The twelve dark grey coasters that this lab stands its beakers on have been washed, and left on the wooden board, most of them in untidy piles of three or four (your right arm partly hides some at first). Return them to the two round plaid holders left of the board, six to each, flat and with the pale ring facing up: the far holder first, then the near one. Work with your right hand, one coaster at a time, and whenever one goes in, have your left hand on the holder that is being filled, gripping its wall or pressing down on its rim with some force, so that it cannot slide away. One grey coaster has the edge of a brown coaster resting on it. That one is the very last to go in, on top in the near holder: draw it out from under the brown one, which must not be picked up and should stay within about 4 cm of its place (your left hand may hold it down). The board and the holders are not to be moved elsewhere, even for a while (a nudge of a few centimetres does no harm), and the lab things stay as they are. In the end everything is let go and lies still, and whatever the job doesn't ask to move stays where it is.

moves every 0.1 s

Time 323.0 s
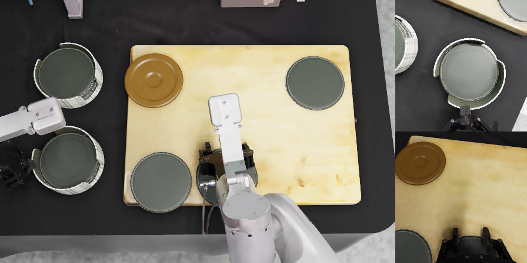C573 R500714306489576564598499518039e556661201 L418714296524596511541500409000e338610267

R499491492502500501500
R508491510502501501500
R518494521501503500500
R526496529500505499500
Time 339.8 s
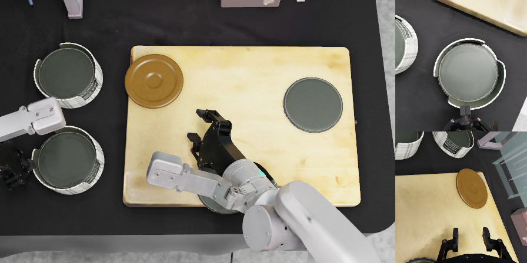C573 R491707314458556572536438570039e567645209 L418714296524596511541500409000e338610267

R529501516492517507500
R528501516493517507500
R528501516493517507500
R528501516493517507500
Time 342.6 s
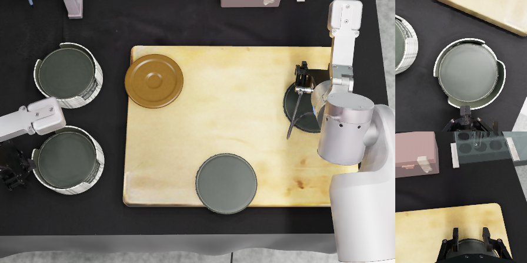C573 R542709342505574567600501492039e547669220 L418714296524596511541500409000e338610267

Re504496501
R503499500
hold
hold
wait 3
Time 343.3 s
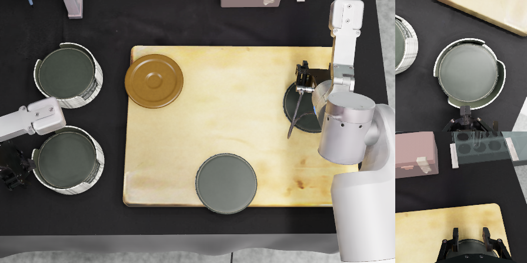C573 R543709342506574567600500491039e548668220 L418714296524596511541500409000e338610267

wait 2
R500507500497500500500
R499513501495500500500
R499514502497500500500
R498511501e505495502
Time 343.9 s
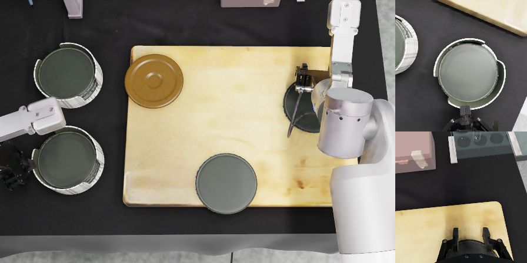C573 R543713342506577564600500491039e548668222 L418714296524596511541500409000e338610267

R498508500e507493500
R502506499
R501504498
R500504496
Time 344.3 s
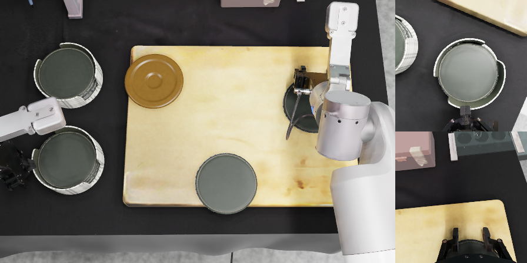C573 R543715342506576564600500491039e550666221 L418714296524596511541500409000e338610267

R499503491
R498503487
R498503480e511493483
R497503475e513491478
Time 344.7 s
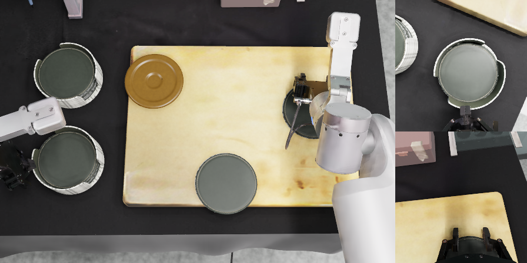C573 R543714337506576565600500491039e552665216 L418714296524596511541500409000e338610267

R498504471
R496503471
R497504471
R497504471
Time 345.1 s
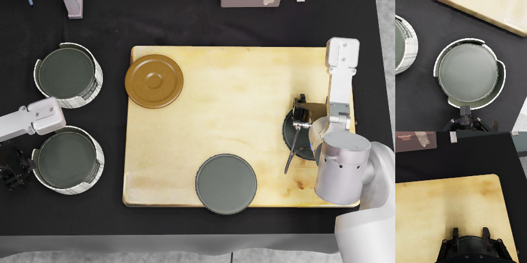C573 R542714327506576565600500491039e555663207 L418714296524596511541500409000e338610267

R497504471
R497505470
R497505470
R497505470
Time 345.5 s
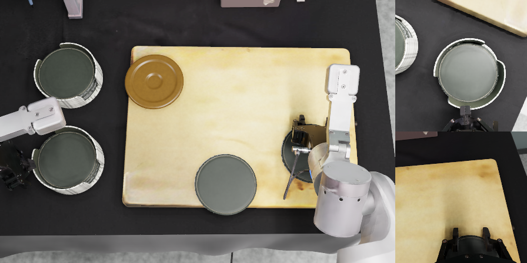C573 R541714317506576565600500491039e556660197 L418714296524596511541500409000e338610267

R497505470
R497505470
R497505471
R497505474
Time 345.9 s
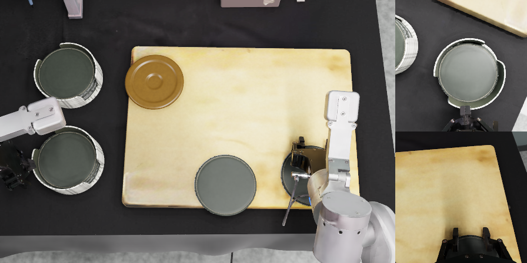C573 R541714307506576565600499491039e556656188 L418714296524596511541500409000e338610267

R497499484503500501500
R497493493506500500500
R497487491506494494481
R498482487506488489481
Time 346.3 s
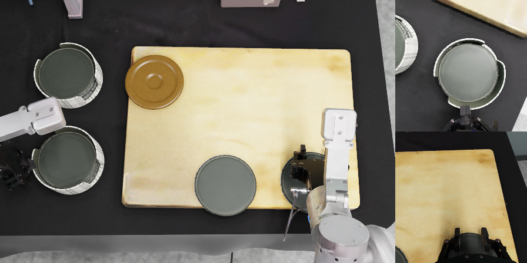C573 R540710303507570571600494497029e557652181 L418714296524596511541500409000e338610267

R498488483504486486487
R498494482503486486500
R496498482504487486500
R497500483504487485500
